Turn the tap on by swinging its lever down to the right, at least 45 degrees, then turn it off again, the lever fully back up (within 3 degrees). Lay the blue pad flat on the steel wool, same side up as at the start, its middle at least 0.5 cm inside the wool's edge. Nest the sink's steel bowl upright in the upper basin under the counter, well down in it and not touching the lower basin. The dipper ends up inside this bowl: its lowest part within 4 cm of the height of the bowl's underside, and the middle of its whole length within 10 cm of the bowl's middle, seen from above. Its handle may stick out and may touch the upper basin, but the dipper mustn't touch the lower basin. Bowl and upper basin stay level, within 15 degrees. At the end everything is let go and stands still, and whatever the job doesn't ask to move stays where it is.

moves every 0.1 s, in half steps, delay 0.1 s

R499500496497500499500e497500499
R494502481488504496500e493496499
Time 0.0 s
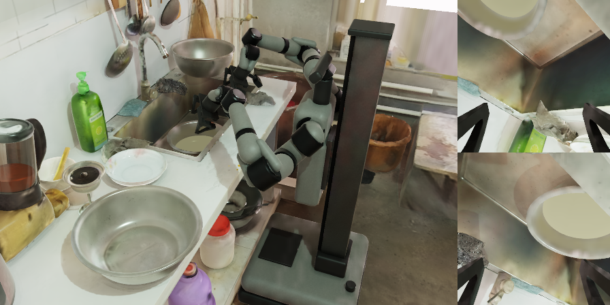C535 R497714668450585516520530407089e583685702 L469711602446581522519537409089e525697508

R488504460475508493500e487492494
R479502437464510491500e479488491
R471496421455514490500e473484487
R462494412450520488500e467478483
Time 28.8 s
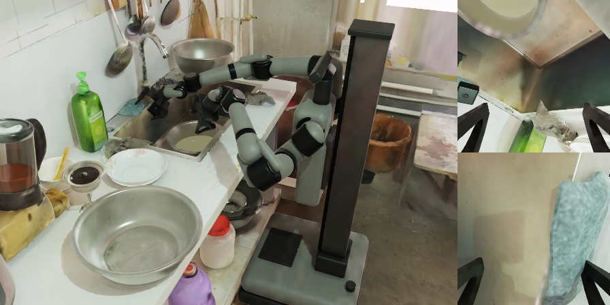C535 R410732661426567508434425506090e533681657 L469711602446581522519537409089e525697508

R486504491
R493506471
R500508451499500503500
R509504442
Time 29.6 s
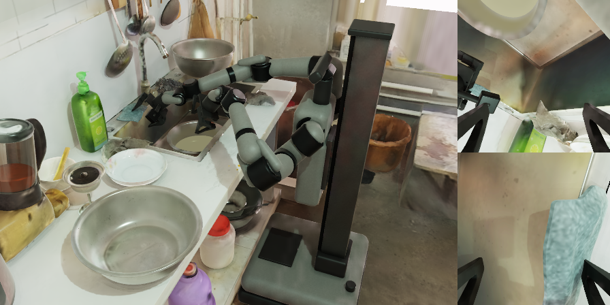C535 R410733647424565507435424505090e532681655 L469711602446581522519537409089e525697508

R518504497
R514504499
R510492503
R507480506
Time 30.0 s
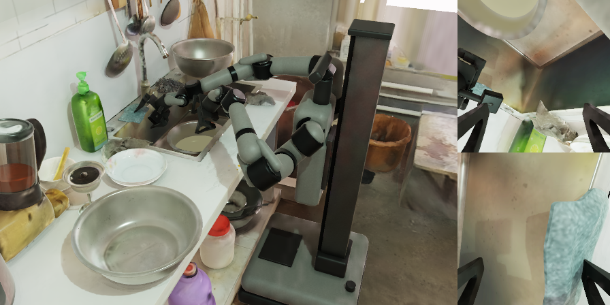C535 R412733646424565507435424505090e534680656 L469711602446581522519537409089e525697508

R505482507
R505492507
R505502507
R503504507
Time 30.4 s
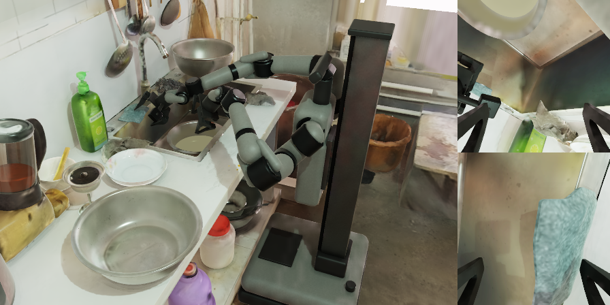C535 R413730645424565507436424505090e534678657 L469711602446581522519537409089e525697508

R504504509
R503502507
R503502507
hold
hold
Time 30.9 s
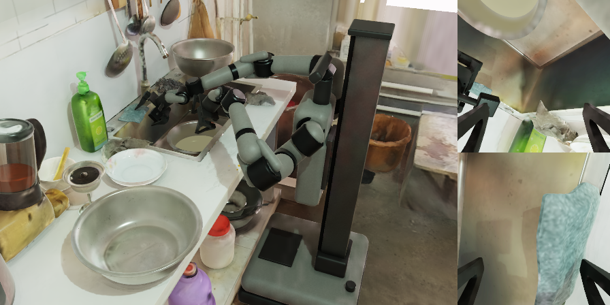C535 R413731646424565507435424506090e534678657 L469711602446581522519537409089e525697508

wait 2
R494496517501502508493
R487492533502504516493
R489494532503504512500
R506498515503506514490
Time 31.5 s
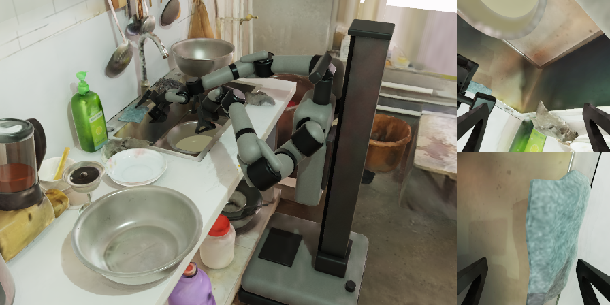C535 R412730650421560509440420507082e535679659 L469711602446581522519537409089e525697508

R519490499504508520490
R517496495501504514494
R504488505503506518485
R498480516504512526484
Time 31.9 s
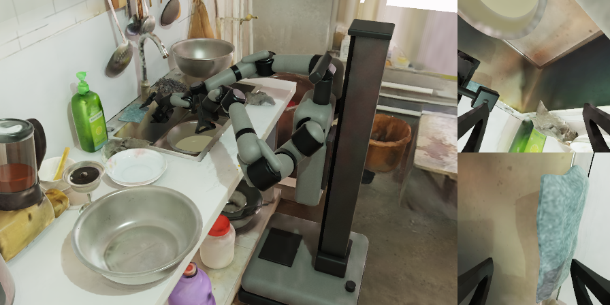C535 R414728650415551513449414507068e536679661 L469711602446581522519537409089e525697508

R502488516505514528477
R502496510505512528487
R495500509505510524486
R489504504504508520494
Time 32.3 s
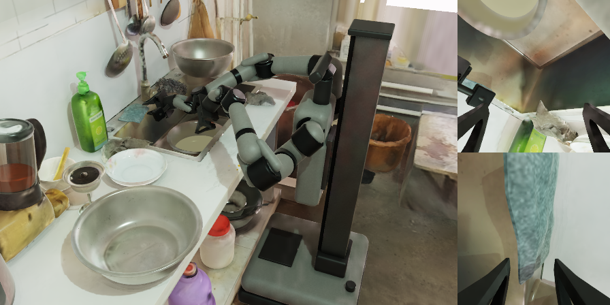C535 R415725654409533524467406507040e536682663 L469711602446581522519537409089e525697508

R489502494502502516500
R491498495502500510500e495524504
R495496498e498514505
hold
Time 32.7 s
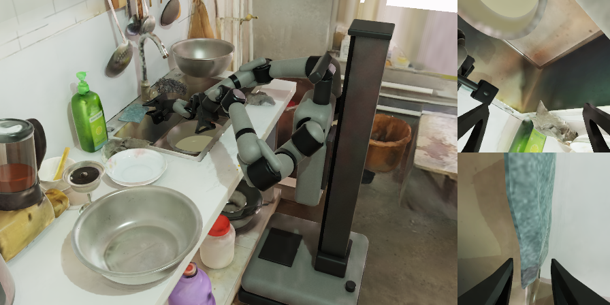C535 R413725655407524526476403505035e534687662 L469711602446581522519537409089e525697508

hold
hold
hold
hold
hold
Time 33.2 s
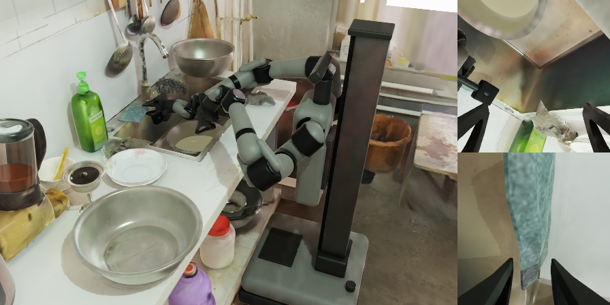C535 R413726654407525526476403506035e534687662 L469711602446581522519537409089e525697508

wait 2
R500498500500500500495
R500498500500500500495
R499498498500500500495
R499498498500500500495
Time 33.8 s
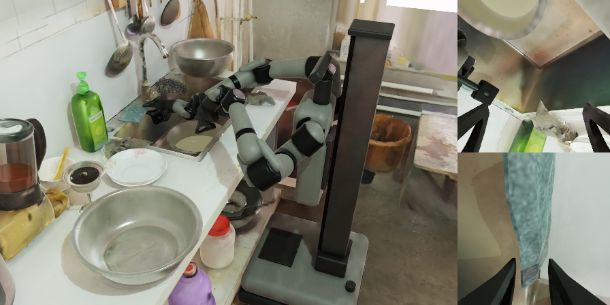C535 R413725654407525526476403506029e534688662 L469711602446581522519537409089e525697508

R500498500500500500495
R501500502500500500495
R500500500500500500495
R499500498500500500495
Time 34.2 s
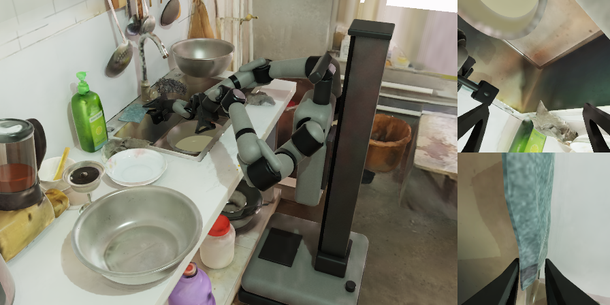C535 R413725654407524526476403506022e534687662 L469711602446581522519537409089e525697508

R500500500500500500495
R501500502500500500495
R500500500500500500495
R499500498500500500495
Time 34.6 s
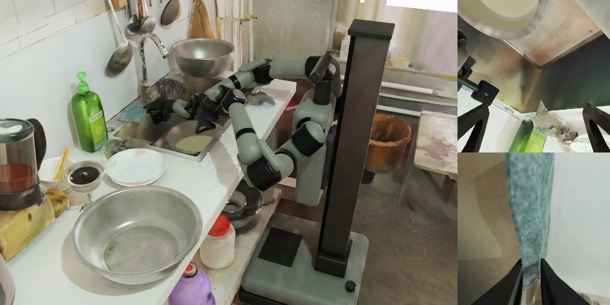C535 R413725654407524526476403506015e534687662 L469711602446581522519537409089e525697508

R500500500500500500495
R501500502500500500495
R501500502500500500495
R500500500500500500495
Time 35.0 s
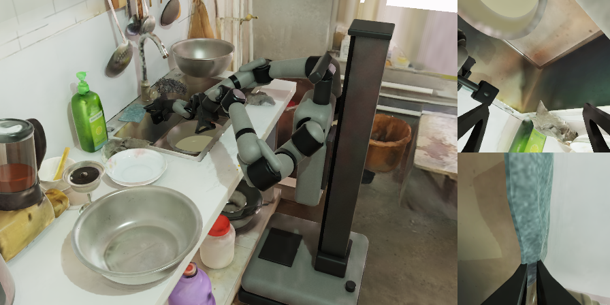C535 R413725654407524526476403506007e534687662 L469711602446581522519537409089e525697508

R500502500500500500495
R500502500499500498495
R500504500499500498507
hold
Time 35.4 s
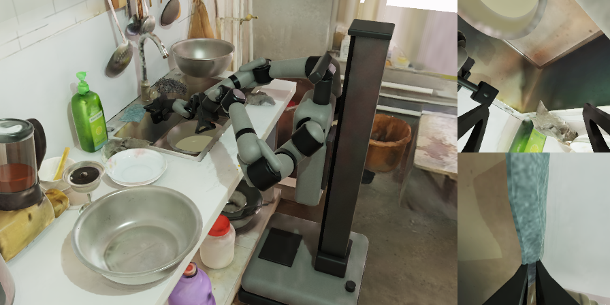C535 R413725654407524526476403506006e534687662 L469711602446581522519537409089e525697508

hold
hold
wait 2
R519482494
R539462489
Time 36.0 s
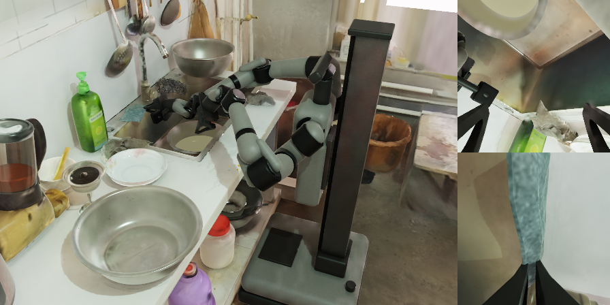C535 R413725654407525526476403506006e535686663 L469711602446581522519537409089e525697508

R558456494
R566458508
R557468518e538492552
R554470528504502505500e540502557
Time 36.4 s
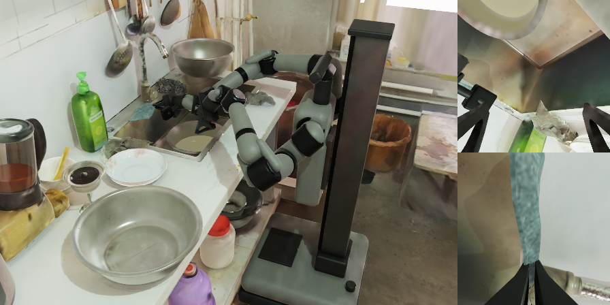C535 R426718652407526525475403506005e542681671 L469711602446581522519537409089e525697508

R561478534
R559484541
R555484551
R552478555e557500550
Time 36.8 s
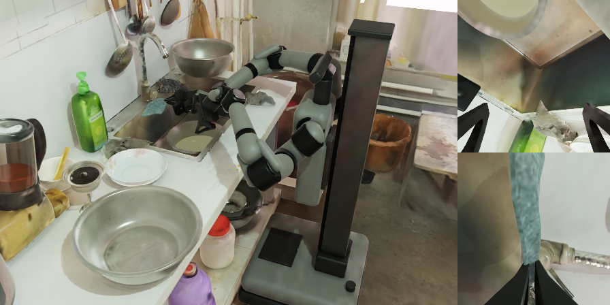C535 R437716657407526525475403506005e551680681 L469711602446581522519537409089e525697508

R548480556e557510550
R543488565501504504500
R543490569
R537484561
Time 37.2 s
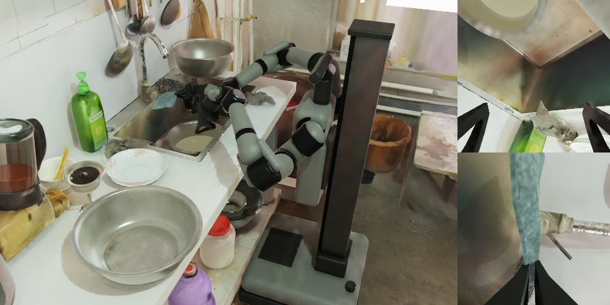C535 R445714666407525526475403506005e560680688 L469711602446581522519537409089e525697508

R532486565e556502532
R529484568502500506500e558506531
R528492569
R522494575501502504500
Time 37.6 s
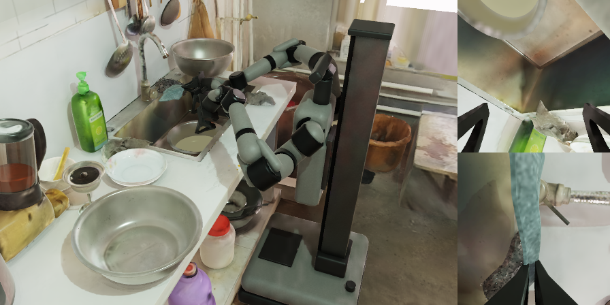C535 R452713681407524527477403506005e571679694 L469711602446581522519537409089e525697508

R514490572502500506500
R511490571502502506500
R502490579503504507500
R492492577503502507500e516522513
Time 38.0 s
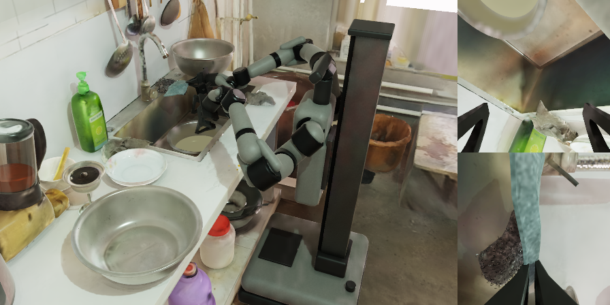C535 R454713692406522525478403506005e577679696 L469711602446581522519537409089e525697508

R489494569504502505500e510526513
R481508566503502503500
R472512559502500506500
R472504543
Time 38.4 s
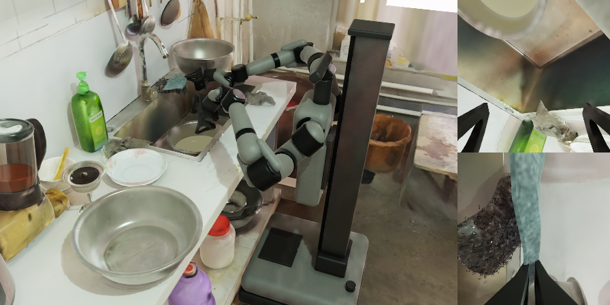C535 R450714707406519528481402505005e577683698 L469711602446581522519537409089e525697508

R470500521500498506500
R467498515502498506500
R467498515
R476500510
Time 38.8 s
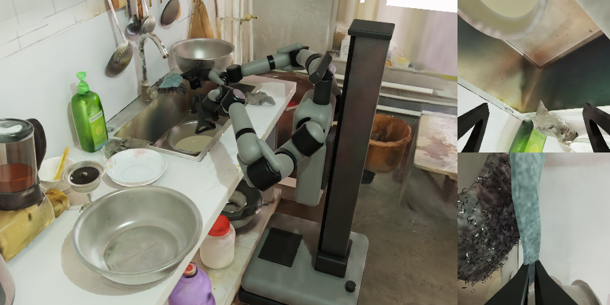C535 R445715711405518527483402504005e574687698 L469711602446581522519537409089e525697508

R478496504500498504500e486526501
R480494504e488526503
R484500504501500504500
R485502500
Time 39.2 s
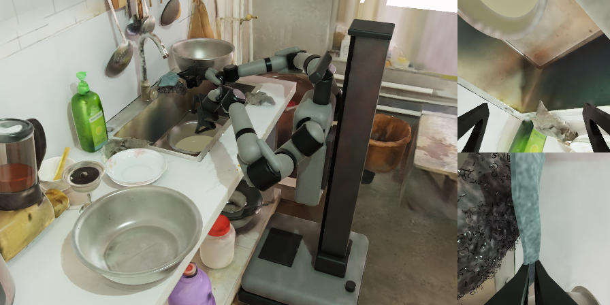C535 R441716713405517527484401504005e571691698 L469711602446581522519537409089e525697508

R484496504
R483490505
R487490501
R495492498
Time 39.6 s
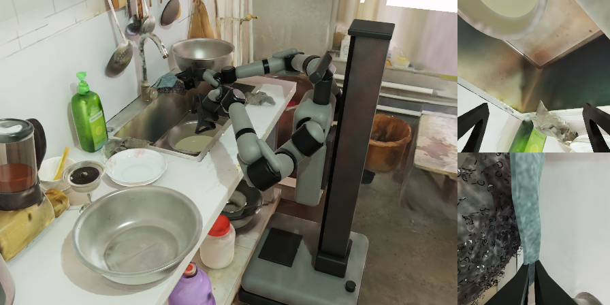C535 R439717714405516527484401504005e569692698 L469711602446581522519537409089e525697508

R497490497
R497492497
R497490499
R497490497
R497492499
R497494499
R498496501
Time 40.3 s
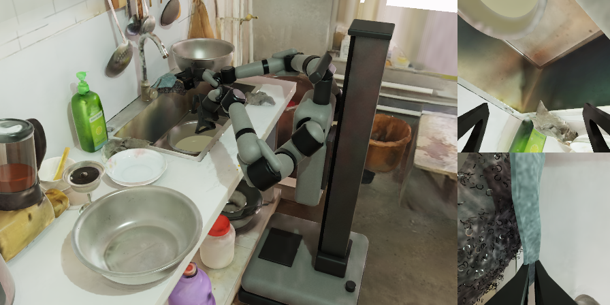C535 R439716713405516527484401504005e569693697 L469711602446581522519537409089e525697508

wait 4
R496506501
R494512502
R494516500
R494518500
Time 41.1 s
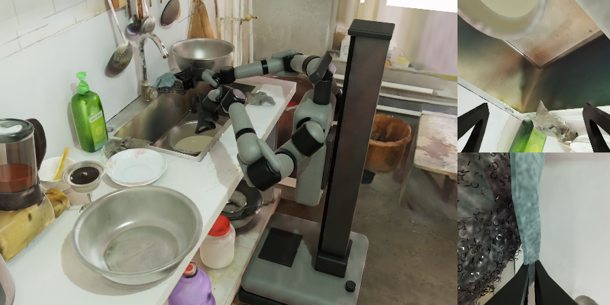C535 R438717714405515527485401503005e568693697 L469711602446581522519537409089e525697508

R494516502
R496514501
R498516501e499522503
R499512498e501518504
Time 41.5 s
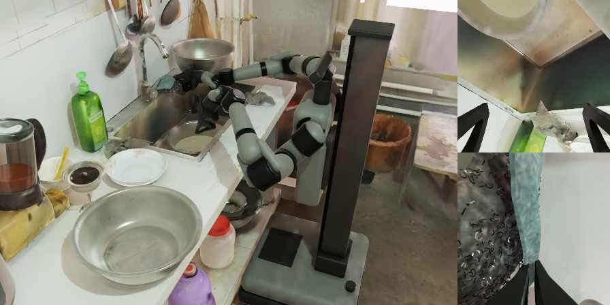C535 R437719715405515527486401503005e567695697 L469711602446581522519537409089e525697508

R501514497
R502510495
R501508497
R501508497
R501508497
R501506497
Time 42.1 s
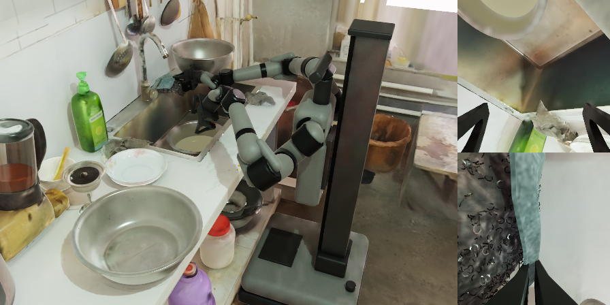C535 R437719715405514528486401503005e567697697 L469711602446581522519537409089e525697508

R501506497
R502506499
R502504499
hold
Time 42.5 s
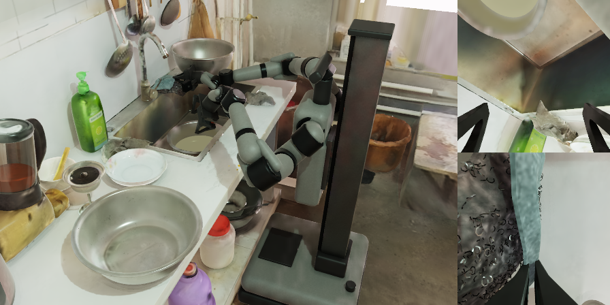C535 R437720715405515527486401503005e567697697 L469711602446581522519537409089e525697508

R500502500500500500528
R501502502500500500528
R501500502500500500518
hold
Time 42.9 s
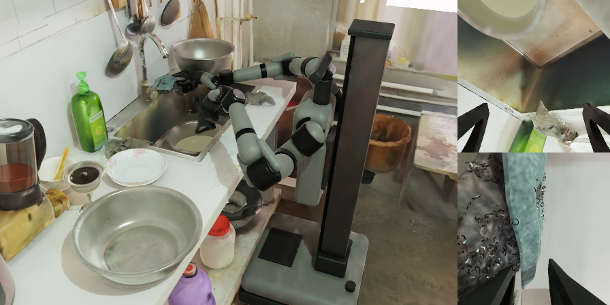C535 R437720714405515527485401504031e567697697 L469711602446581522519537409089e525697508

hold
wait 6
R512500497
R524500495
R541500490500500500508
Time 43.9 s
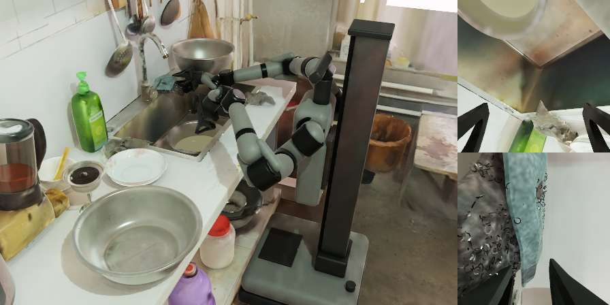C535 R438720714405515527485401503032e568697698 L469711602446581522519537409089e525697508

R552498490500500500508
R562480488500502500507
R565462491
R553430492e558460509
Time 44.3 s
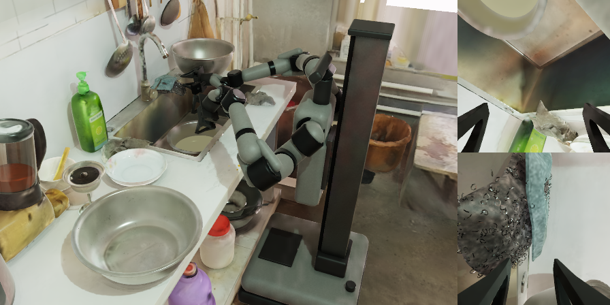C535 R448719710405516526484401504040e577692700 L469711602446581522519537409089e525697508

R540418497e549460504
R520446503
R509482505
hold
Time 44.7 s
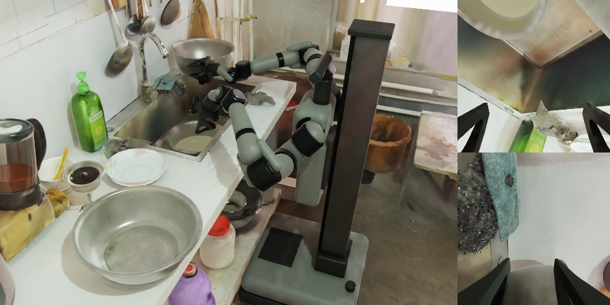C535 R455707709405514527486401502040e584686701 L469711602446581522519537409089e525697508

hold
hold
hold
hold
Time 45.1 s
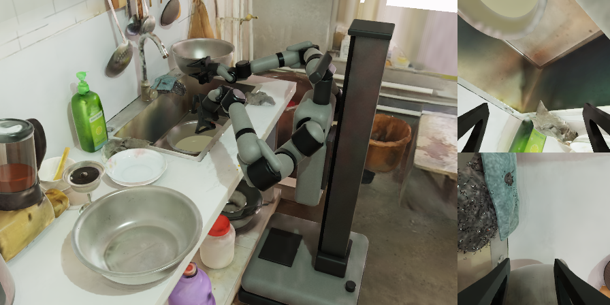C535 R455707709405515527486401503040e585685701 L469711602446581522519537409089e526698507

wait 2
R522492485499498492500 L503496471504506499500
R545486471500494483500 L509492442506510498500
R535480480502496488500 L504492451507504497500
R538476491504498490500 L507492452508504499491
